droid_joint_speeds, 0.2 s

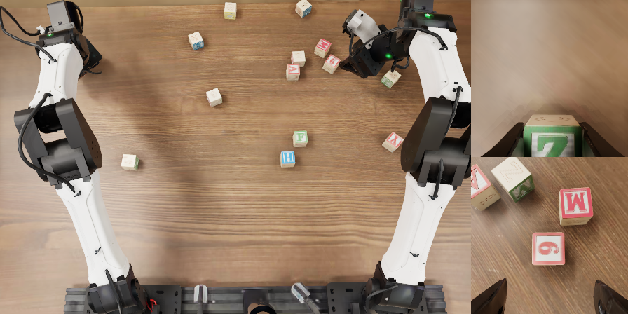R joints -8 139 120 -53 -30 -56, 546 -240 77, 33 46 -82, 79 -61 -2, 56. L joints 14 148 125 -42 -15 -26, 567 434 23, 35 34 -87, 69 -72 -1, 29. Camera 25 27 895, 32 1 -95, -1 -100 -1

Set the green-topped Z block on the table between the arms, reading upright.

[0.00, 0.00, 0.00, 0.00, 0.00, 0.00, 0.39, 0.01, 0.06, 0.56, -0.47, 0.06, 0.14, 1.00]
